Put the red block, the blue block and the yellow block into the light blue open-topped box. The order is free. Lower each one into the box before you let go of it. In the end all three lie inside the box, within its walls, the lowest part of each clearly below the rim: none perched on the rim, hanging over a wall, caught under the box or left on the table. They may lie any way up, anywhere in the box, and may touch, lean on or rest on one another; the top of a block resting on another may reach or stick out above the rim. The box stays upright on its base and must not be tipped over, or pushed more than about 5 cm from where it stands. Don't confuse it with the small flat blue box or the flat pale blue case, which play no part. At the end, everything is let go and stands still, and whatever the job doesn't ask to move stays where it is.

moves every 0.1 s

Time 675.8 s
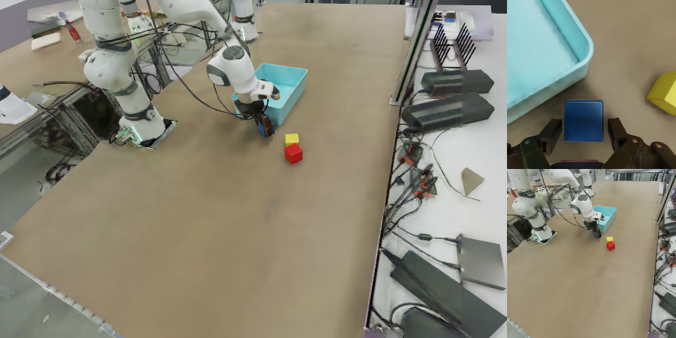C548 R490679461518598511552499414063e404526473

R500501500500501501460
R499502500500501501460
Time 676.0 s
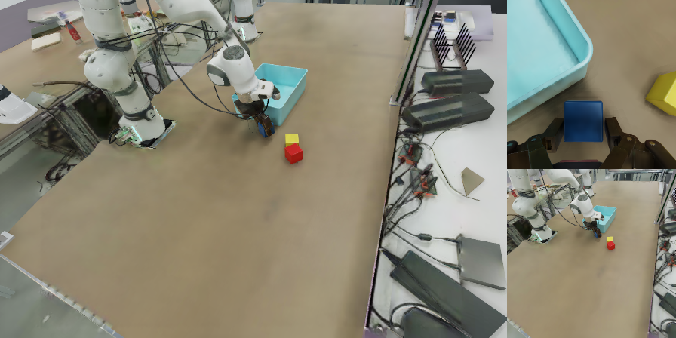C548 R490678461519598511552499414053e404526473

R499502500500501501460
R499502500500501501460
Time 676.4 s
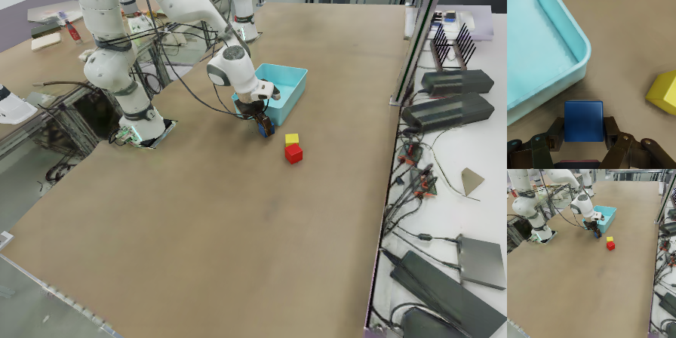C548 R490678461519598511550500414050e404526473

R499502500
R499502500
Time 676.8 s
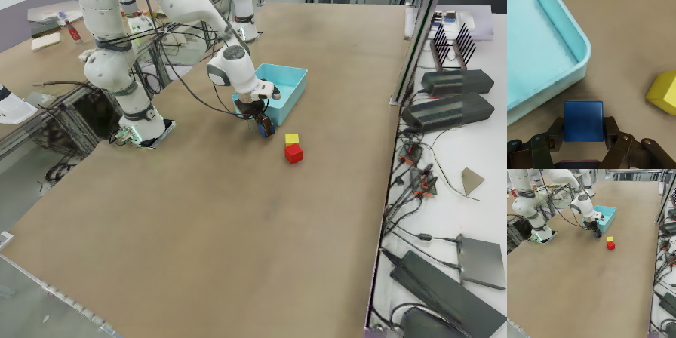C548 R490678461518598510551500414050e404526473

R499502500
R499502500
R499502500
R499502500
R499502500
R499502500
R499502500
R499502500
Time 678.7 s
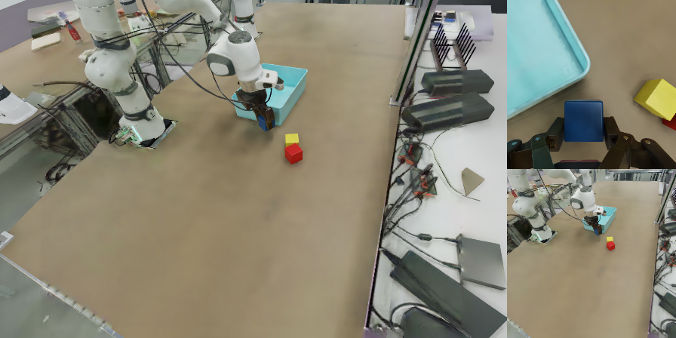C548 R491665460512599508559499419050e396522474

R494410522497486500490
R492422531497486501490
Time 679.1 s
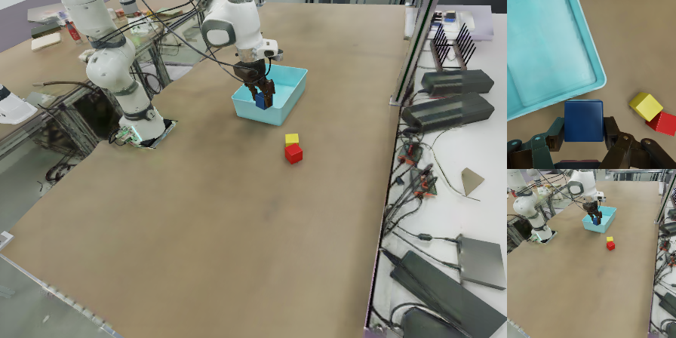C548 R490646468508600505571498429050e383517476

R493475575496481503490
R493487581496480504490
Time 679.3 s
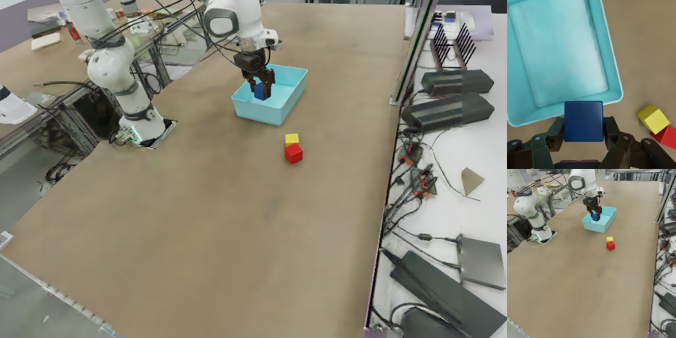C548 R490644479505600503578498437050e382516478

R494503572497482503490
R497514561497485503490
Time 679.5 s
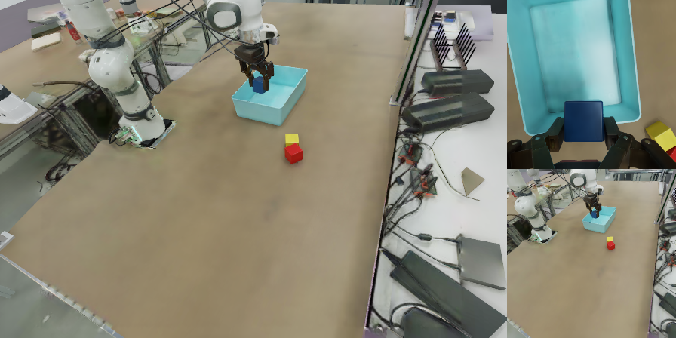C548 R488645490502600501583499445050e383516480

R500532542498488502490
R502545529499490502490
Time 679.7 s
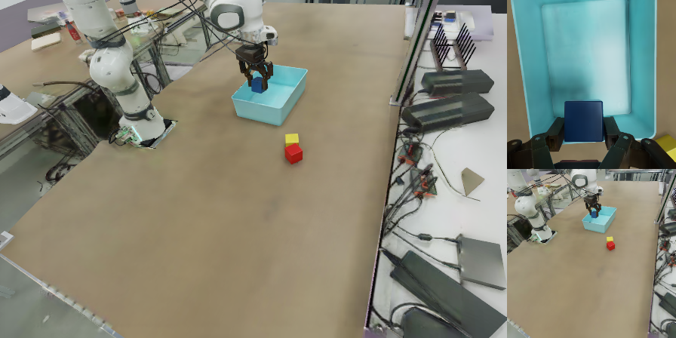C548 R486650496499600500587501450050e387518481

R506554517500494500490
R508559510500496498490
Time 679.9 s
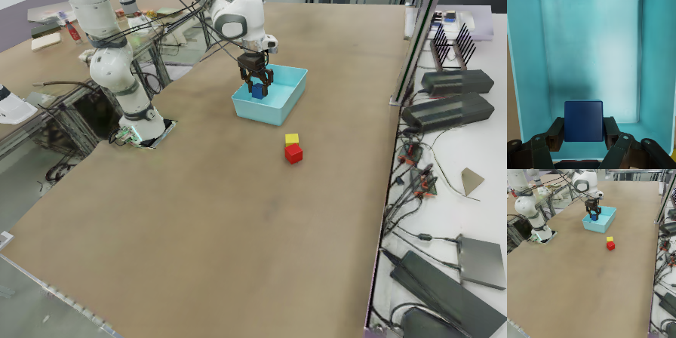C548 R486660498497600499588502452050e393520482

R509550507501497497490
R508540507501498497490
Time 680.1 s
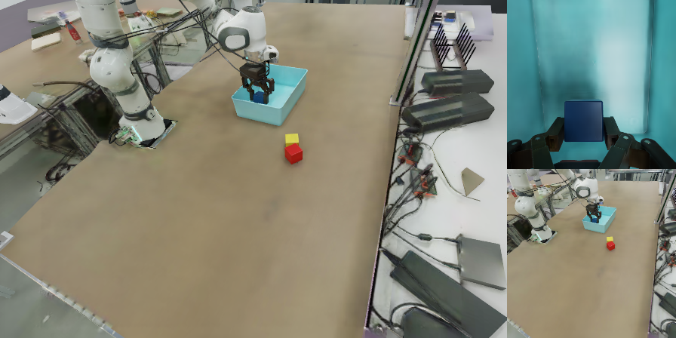C548 R486669498497600499588503453050e399523483

R508525506501499497490
R509513506501499496490
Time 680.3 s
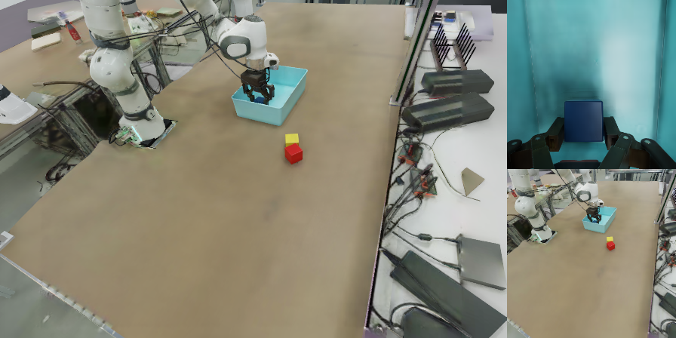C548 R486675498496600499588503453050e403526484

R510504505501499496490
R509500505501499496490
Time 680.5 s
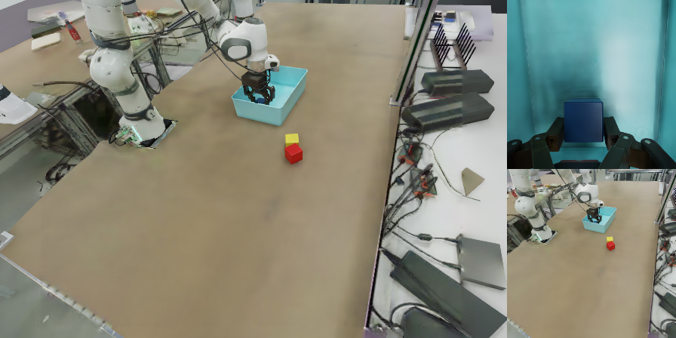C548 R486676498496600499588503453050e404527484

R508500505501499496490
R507501505501499496490
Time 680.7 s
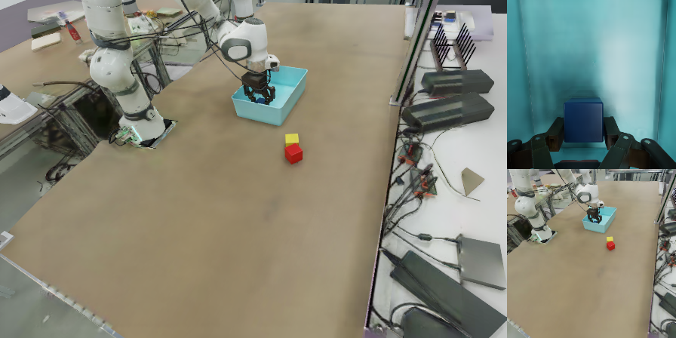C548 R487677498497600499588502453050e405527484

R506501505501499496514
R506500505501499497514
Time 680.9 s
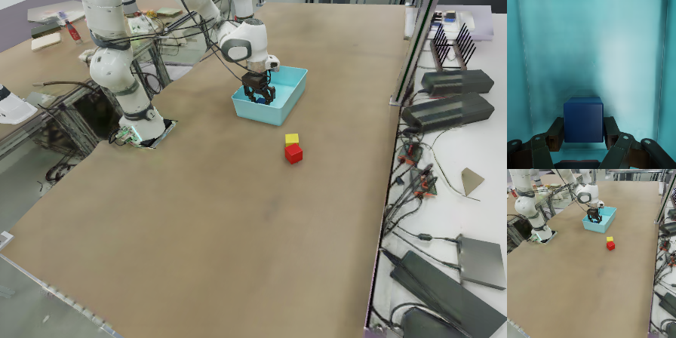C548 R487677498497600499588502453052e405527484

R505499505501500497514
R505498505501500497510
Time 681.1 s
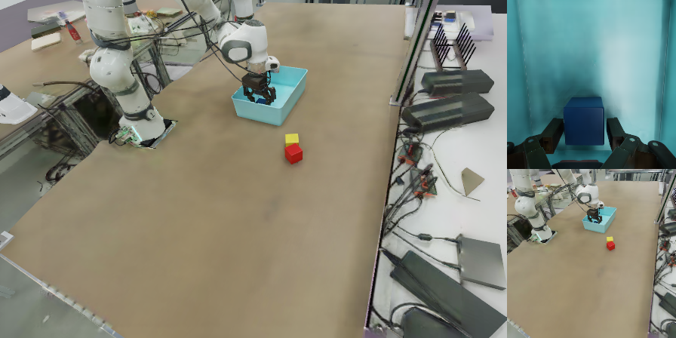C548 R487678498497600499588503453062e406527484

R506495505501500496500
R507493505501500496500
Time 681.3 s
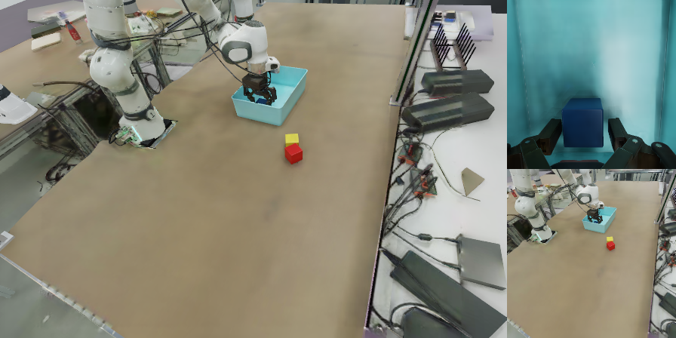C548 R487679499497600499588502453064e406528484

R504493504501500497500
R501494504
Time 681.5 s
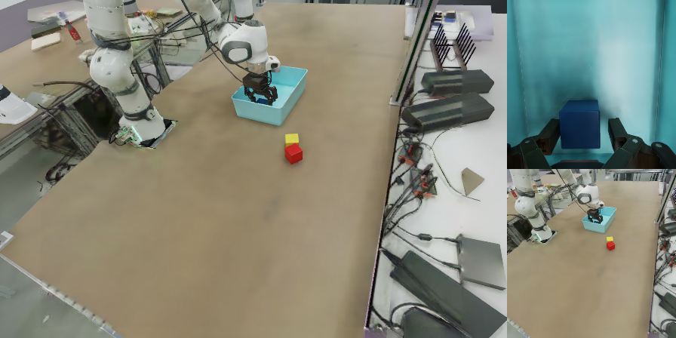C548 R489678499499600500589501453064e406528484

R499494503
R498495503
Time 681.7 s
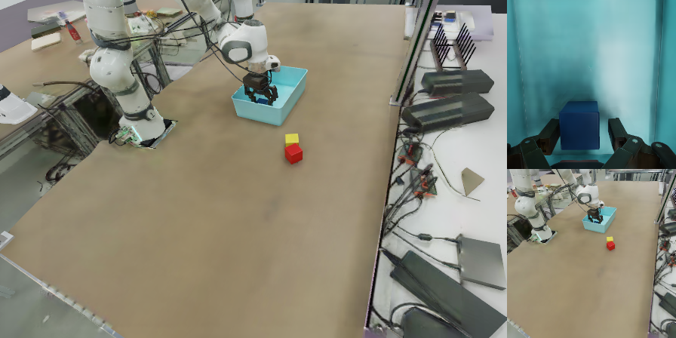C548 R489678499500600500589500454064e406528484

R497495502
R497497501
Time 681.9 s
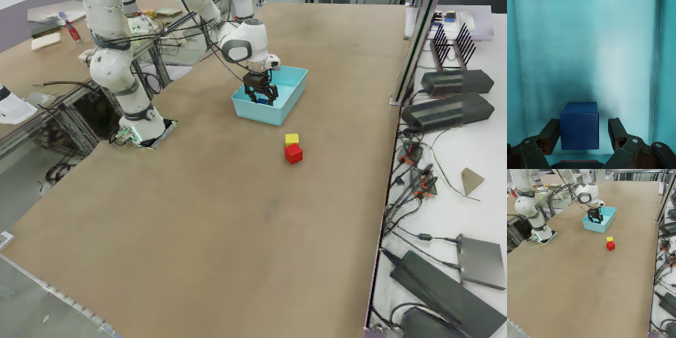C548 R489677500500600500589500454064e405527484

R496498500
R495500499
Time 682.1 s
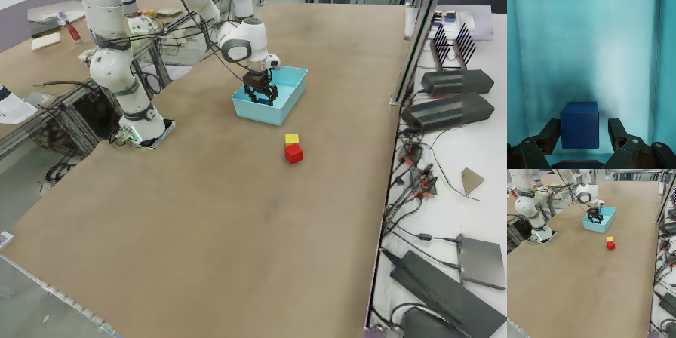C548 R489677500500600500589500454064e405527484

R496500500
R497500500
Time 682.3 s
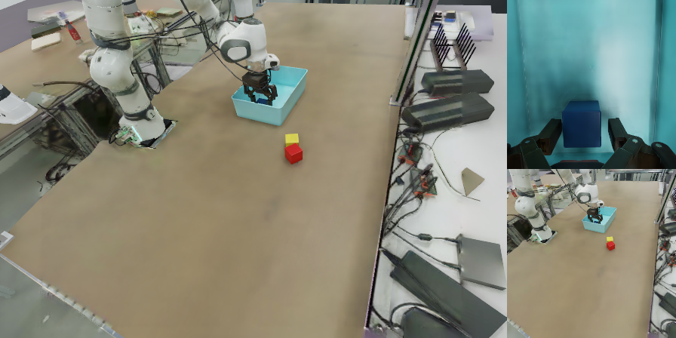C548 R488677500500600500589500454064e405527484

hold
hold
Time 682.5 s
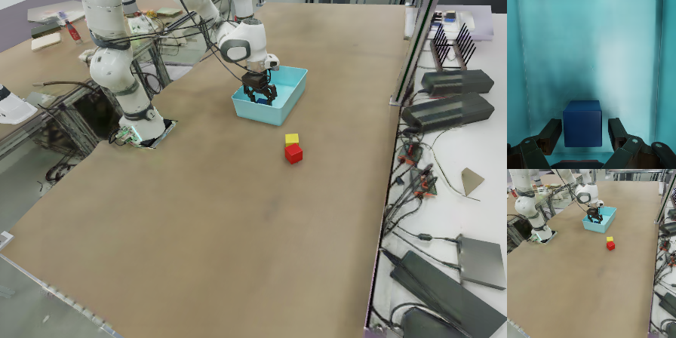C548 R488677500500600500588500453064e404527484

hold
hold
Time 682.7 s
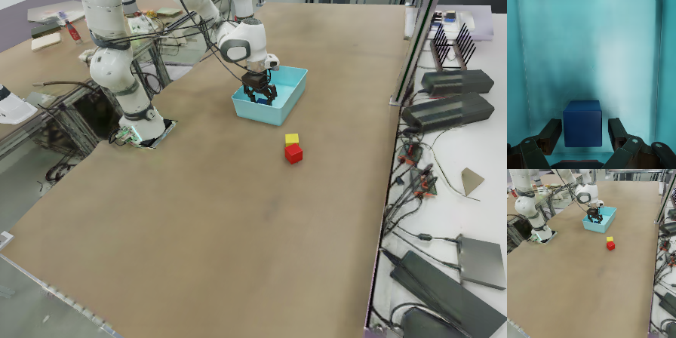C548 R488677500500600500588500453064e404527484

R500487500
R500474500
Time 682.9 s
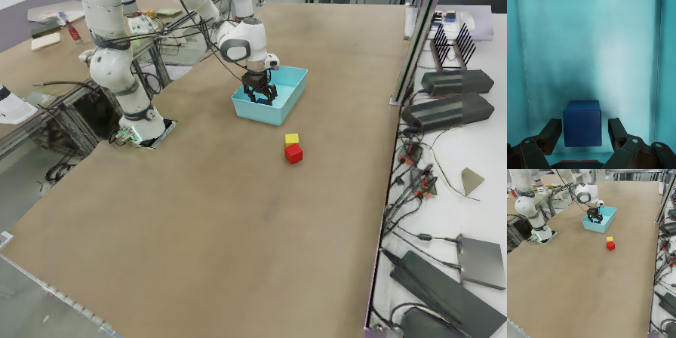C548 R488676500500600500588500453064e404526484

R501453497
R501436495
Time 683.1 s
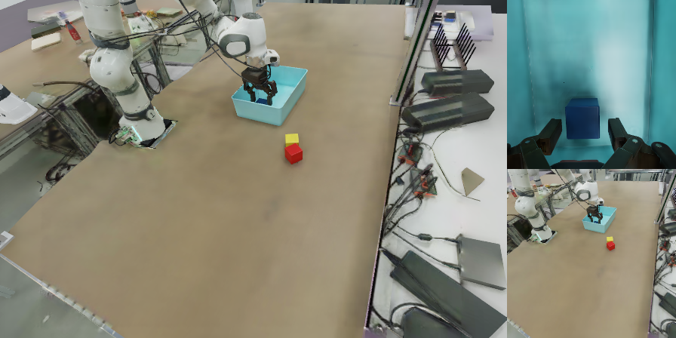C548 R489670500500600500588500453064e400524484

R505434486500497501500
R509438477500496500500
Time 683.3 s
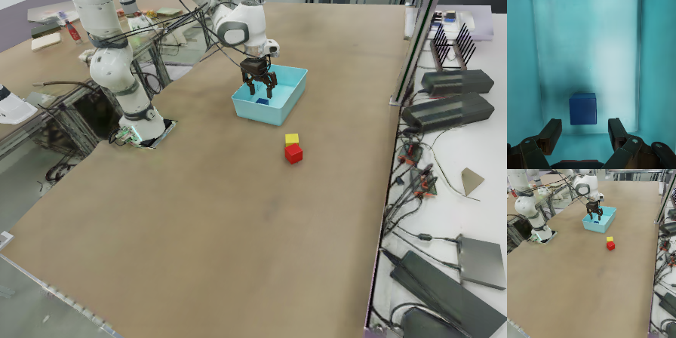C548 R489660498501600500588499453064e394521482

R515457462500492501500
R521474450500490501500
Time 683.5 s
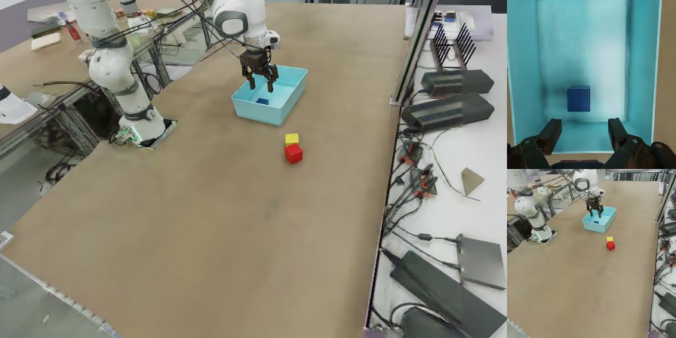C548 R491652493501600500589499455064e390519481

R529491434500485502500
R536502423500482502500
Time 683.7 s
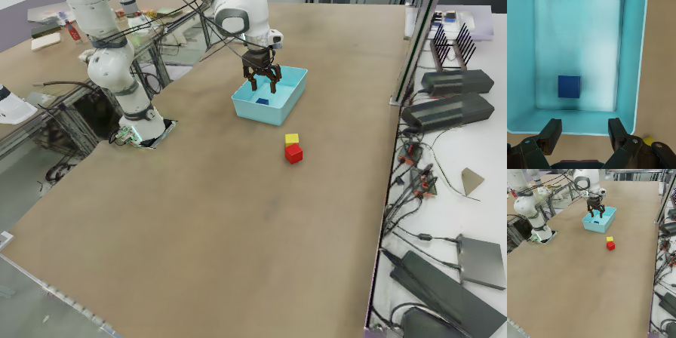C548 R494649484502600500592498461064e390519479

R542510416500479502500
R546516414500478502500
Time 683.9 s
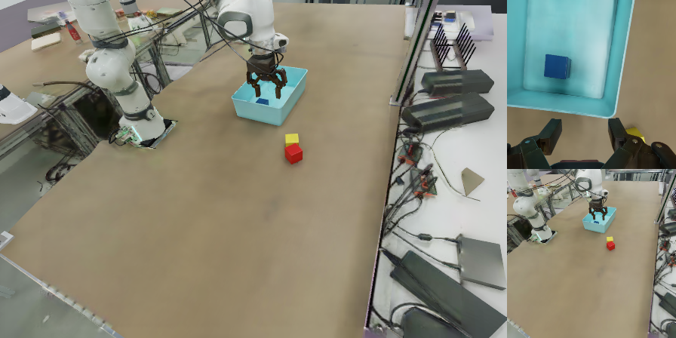C548 R498649471502600499595498470064e393520476

R548523416500478502500
R549529418500478502500
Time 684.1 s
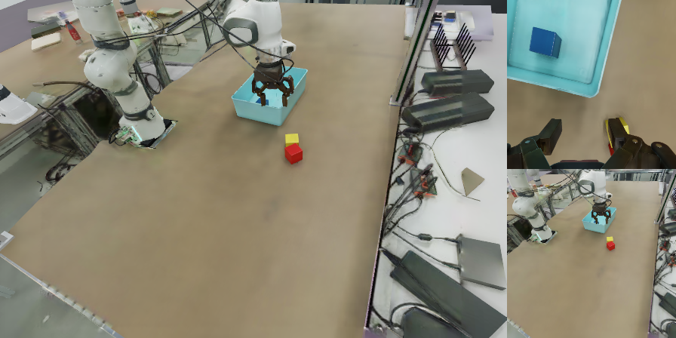C548 R503650458502600499598498480064e398523473

R545537429501481503500
R540543439501484503500
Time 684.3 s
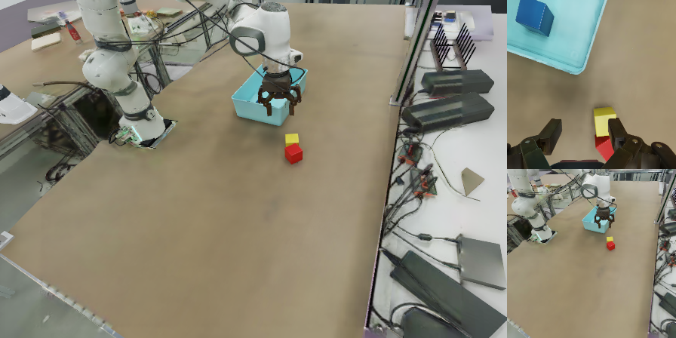C548 R508654448502600499599498488064e404527469

R531545458501489502500
R524545473501492502500
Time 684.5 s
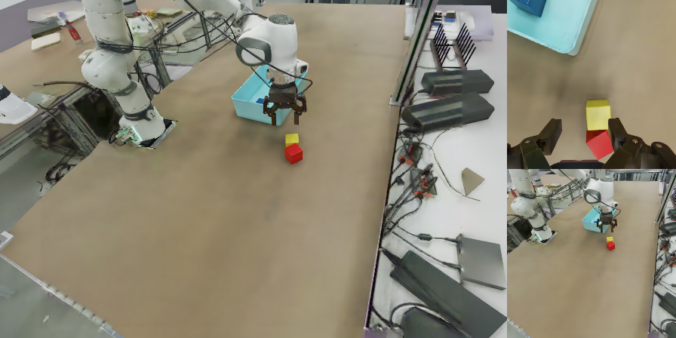C548 R511659441500600500600500492064e409531466

R518533487501495501500
R516522493500496500500
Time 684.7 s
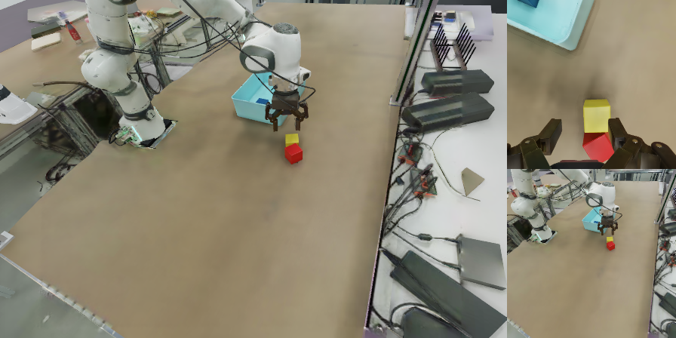C548 R512664440499600500600501493064e412534465

R514512495500497499500
R513508495500497499500
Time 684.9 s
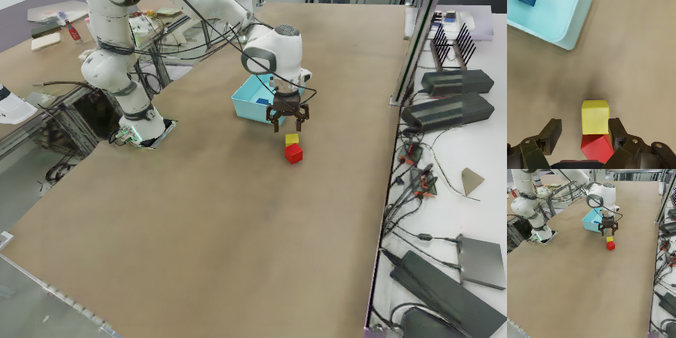C548 R513664440499600500600501493064e413535465

R511507495500497499500
R510508495500497499500
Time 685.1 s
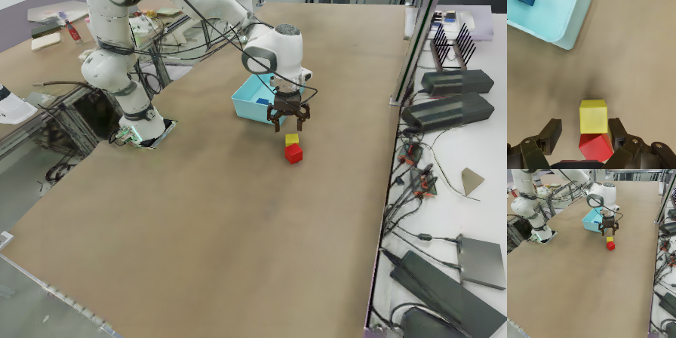C548 R513664440499600500600501494064e413535465

R508509495
R506508496
